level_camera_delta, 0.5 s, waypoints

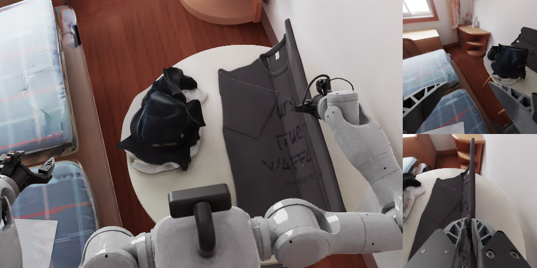R 333 1309 779, -11 81 57, 99 4 13, 9. L -452 1247 578, 19 58 79, 97 1 -24, 79. Camera 1500, 0 89 46, 100 0 0

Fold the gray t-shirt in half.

R456470494502498489491
